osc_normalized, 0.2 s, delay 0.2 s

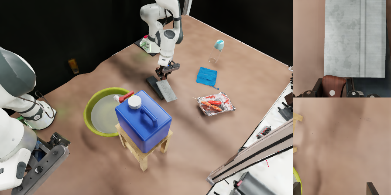R 561 -491 464, 2 2 -100, 18 -98 -1, 88. L 330 284 68, 5 -8 -100, -33 -94 6, 35. Camera 842 -366 1004, -41 39 -82, 68 73 0

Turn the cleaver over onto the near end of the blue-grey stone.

[0.000, 0.000, 0.000, 0.000, 0.000, 0.000, -1.00, -0.060, -0.074, 0.006, 0.012, 0.005, 0.226, 0.99]
